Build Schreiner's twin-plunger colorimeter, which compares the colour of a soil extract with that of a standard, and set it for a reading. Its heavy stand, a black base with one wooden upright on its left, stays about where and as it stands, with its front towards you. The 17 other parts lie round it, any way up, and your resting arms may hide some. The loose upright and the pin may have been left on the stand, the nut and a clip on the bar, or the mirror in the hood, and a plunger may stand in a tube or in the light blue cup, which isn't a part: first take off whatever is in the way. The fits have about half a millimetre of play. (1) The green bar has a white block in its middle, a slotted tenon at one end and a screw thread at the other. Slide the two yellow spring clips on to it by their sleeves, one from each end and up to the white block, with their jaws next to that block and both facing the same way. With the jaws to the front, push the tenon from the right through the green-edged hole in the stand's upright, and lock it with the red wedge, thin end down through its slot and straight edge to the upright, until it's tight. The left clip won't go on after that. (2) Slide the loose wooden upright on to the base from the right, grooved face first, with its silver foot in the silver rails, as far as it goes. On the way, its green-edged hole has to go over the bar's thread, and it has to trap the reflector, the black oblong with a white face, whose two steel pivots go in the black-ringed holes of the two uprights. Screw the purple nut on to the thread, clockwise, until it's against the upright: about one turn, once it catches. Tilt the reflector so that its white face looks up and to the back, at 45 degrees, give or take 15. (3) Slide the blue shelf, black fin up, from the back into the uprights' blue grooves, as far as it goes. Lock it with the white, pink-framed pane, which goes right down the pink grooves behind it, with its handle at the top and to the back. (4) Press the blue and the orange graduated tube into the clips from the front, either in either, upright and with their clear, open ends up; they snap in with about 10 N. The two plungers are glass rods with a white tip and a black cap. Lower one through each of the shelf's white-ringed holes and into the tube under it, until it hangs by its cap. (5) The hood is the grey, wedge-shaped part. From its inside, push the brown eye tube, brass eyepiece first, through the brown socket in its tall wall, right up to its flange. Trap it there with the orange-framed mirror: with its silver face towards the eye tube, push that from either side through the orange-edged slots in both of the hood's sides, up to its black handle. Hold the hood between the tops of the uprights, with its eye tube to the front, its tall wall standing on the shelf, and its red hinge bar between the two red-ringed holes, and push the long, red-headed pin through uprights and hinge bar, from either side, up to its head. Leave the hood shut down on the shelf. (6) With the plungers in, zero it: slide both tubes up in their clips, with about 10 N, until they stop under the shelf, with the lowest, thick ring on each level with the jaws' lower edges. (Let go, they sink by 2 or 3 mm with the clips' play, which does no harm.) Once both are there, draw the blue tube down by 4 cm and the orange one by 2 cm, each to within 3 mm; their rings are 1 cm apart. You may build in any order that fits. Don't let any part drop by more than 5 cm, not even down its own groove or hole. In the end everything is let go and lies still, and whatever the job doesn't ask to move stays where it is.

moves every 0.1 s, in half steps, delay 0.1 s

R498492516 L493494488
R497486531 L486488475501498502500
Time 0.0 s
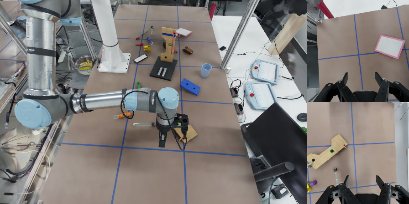C555 R513688327496600492488491401088 L563689728511599506484508402088

R492468572501502504500 L470472445500496504500
R488452608503502507500 L455460419499494509500
R483434648506504510500 L438444387499492513500
R482420679508506514500 L425430362497490519500
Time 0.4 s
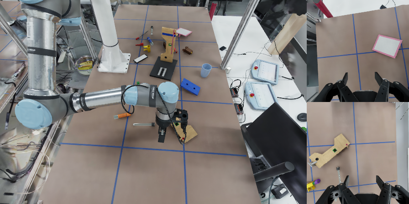C555 R512685334495600492488491401088 L560686723510599506485507401088

R479410699508506516500 L415422344496488523500
R475406712509508518500 L411416333495486526500
R473404717510508520500 L407412328496484527500
R474404719511508522500 L406412326496482529500
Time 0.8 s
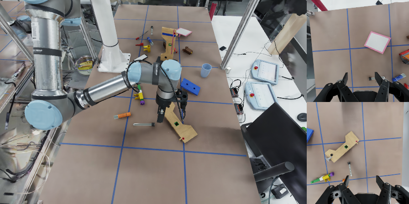C555 R510675357488599496486494401088 L550677705501600505489505401088

R472402719511508522500 L404412325496482529500
R473402721511508522500 L404412325496482529500
R472404715510508520500 L404412325496482529500
R474406708509508518500 L404410325496482527500
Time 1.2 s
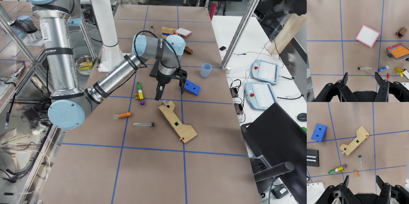C555 R507663383479598500483497402088 L539667684488599503496502400088

R476416686508506514500 L407414333495484526500
R479426665507506512500 L411418339496486523500
R483442631506504509500 L420428357497488519500
R486456602504502505500 L432436374498490516500
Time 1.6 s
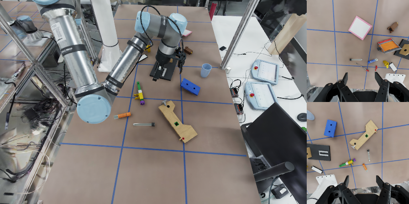C555 R505653406473596504480499402088 L528656664477597500503501400088

R490470568 L446450401498494511500
R494482541 L457460422499496509500
R496490523 L471474449
R498494511 L483484468
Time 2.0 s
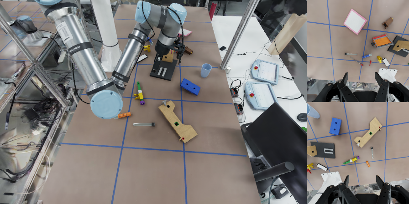C555 R503649415471596506479500402088 L521650651472596498506500400088

R498496507 L491490482
R500498504 L496494491
L498496494
L499498496
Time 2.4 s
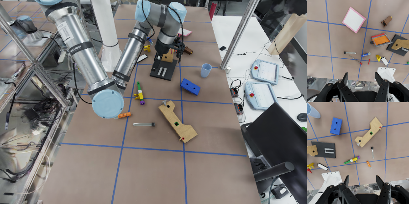C555 R503648416471596506480500402088 L520648648471596498507500400088

hold
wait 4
R508498510500496500500 L506500489499504498500
R515498522502494499500 L515498477497506499500
R534494549504480494500 L529496452493520494500
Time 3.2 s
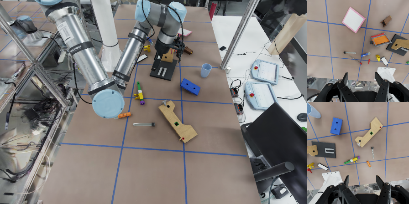C555 R503648417472596506480500402088 L520648648471596498506500400088

R549492571509466490500 L539492429490534491500
R564490591513446484500 L550488408483554485500
R574488606517428478500 L558486391479572480500
R579486613520416475500 L562486383475584475500
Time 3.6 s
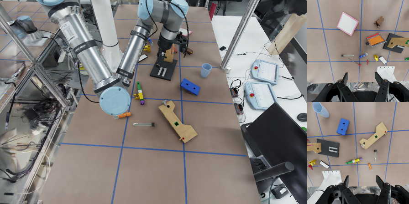C555 R509647424474597506493504400088 L524647640474597498494496400088

R580486617523408472500 L562486379473594474500
R580486617523408472500 L563486381473592474500
R577486616521412472500 L561484382475588475500
R572486607518424476500 L556486390479574478500
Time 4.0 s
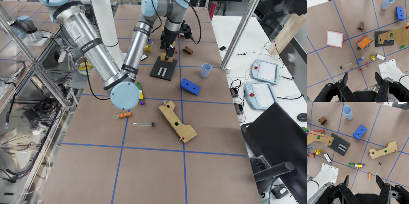C555 R518646438483598507529512405088 L531646626483598495458488410088

R567486600516438481500 L552486398482562481500
R554490584511454485500 L543488417488546485500
R544492569509468490500 L536490432492532490500
R531494546504480494500 L525494454495520493500
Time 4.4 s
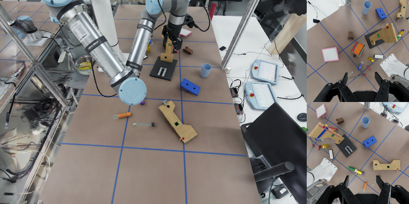C555 R526644450490599510555514418088 L538644614489599491434486426088

R520496529503488497500 L515498473497512497500
R510498515 L509500484497506499500
R506500509 L503500492
R503500503 L503500497
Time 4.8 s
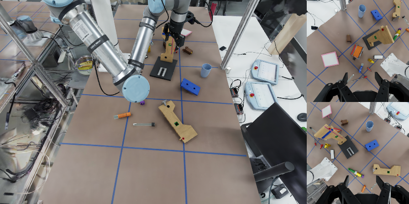C555 R529644454491599511561514422088 L540643609490599490429486431088

hold
hold
hold
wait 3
R486506492500504500500 L490512497502498499470
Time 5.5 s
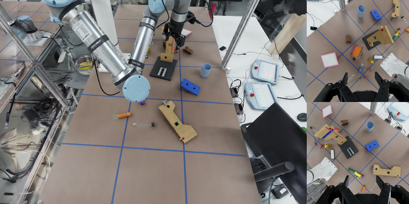C555 R529644454491599511561514422088 L540644609490599489429485431088

R475512486503508501500 L483526494503494501470
R449526473507522502500 L463560482505484502470
R428538464511532502500 L447592474507476506490
R409548454517550504500 L430624463509462507484
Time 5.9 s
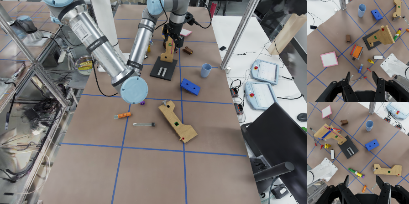C555 R527645453491599512558515420088 L538646608490599490431486429066

R396554448523566504500 L417646457511452511500
R391556446527578504500 L408658452513442512500
R389556447530586505500 L403664450515434516500
R389554447531588507500 L400664449515428516500
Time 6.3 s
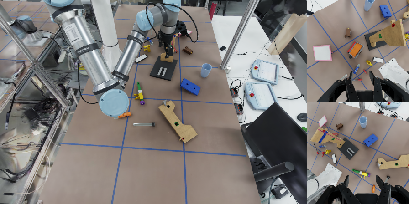C555 R516652447495597523537523410088 L530662603488599492445487417058

R389552447533588507500 L398664448515426518500
R390550449531582507500 L398664448517424517500
R392550448528576506500 L397664446517424517500
R397544452524564506500 L395666446517426517500
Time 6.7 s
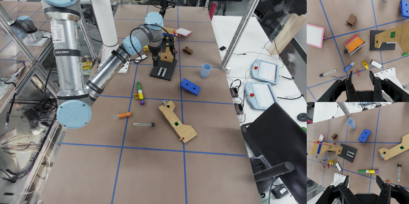C555 R503659440503593535502535406088 L518682596483598494474490404058

R407542455519552505500 L395668446517428517500
R423534462514538503500 L399672451515434516500
R436526469511528502500 L405674455514440514500
R458516480507518502500 L420664467511454511500
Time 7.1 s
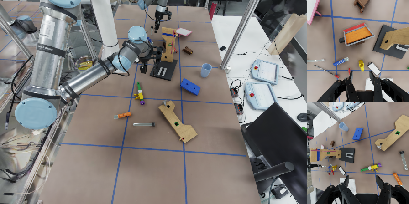C555 R492664435510590542480543412088 L506702590478597495504496400058

R473510487504510500500 L433654477507466508500
R486504492 L449626485506480504500
R492502497 L463602493503488503500
R497502497 L475570497503494501500
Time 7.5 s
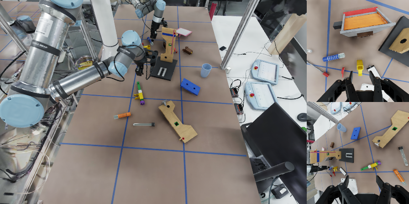C555 R488666433512589543475545414088 L498720586475597495519499402058

L485544500
L492524501
L494512500
L496506501
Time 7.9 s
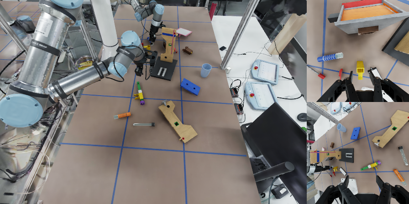C555 R488666433512589544475545414088 L496726586475597495521500402058

L496504501
hold
hold
hold
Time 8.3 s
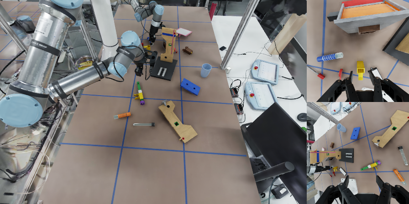C555 R488666433512589543475545414088 L496727586475597495521501402058

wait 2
L497512499
L493526498
L485554495
L480576493
L478582494
L478582494498500501500
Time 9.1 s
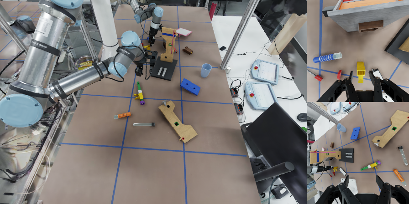C555 R488666433512589543475545414088 L494732586475597495521501402058

L481570495
L483560496
L490542495
L493528498
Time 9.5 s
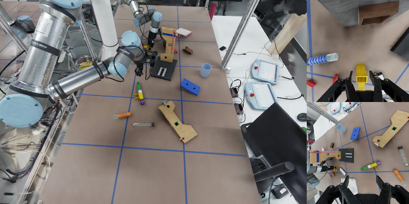C555 R488666433512589543475545414088 L492741585475597494521500402058

L497516499
L497508499
L500504500
hold
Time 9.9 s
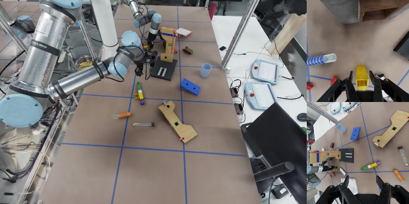C555 R488666433512589543475545414088 L491743585475597494521500402058

hold
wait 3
L499500498500500500460
L500500500500500500460
L500500500500500500460
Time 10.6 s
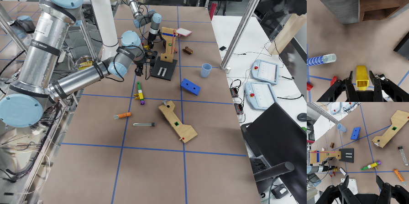C555 R488666433512589543475545414088 L491744585475597494521500402058

hold
L499500498500500500460
L500500500500500500467
L500500500500500500467
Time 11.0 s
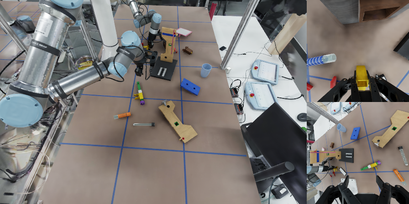C555 R488666433512589543475545414088 L491744585475597494521500402033

L500500500500500500467
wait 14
L500490500
L500480500
L500460500
L500442500
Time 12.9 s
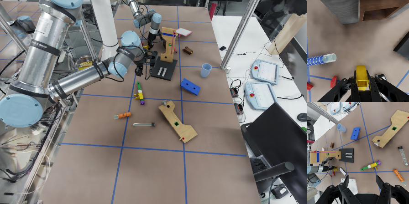C555 R488666433512589543475545414088 L491743585475597494521500402033

L503428501
L503420501
L503426501
L503436501
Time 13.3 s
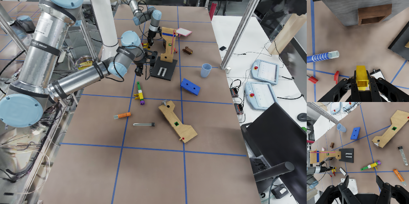C555 R488666433512589543475545414088 L491735584475597494521500402033

L503456501
L503472501
L503484501
L503490501
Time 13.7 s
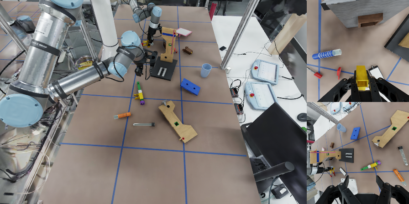C555 R488666433512589543475545414088 L491730585475597494521500402033

L503494501
L503496501
hold
hold
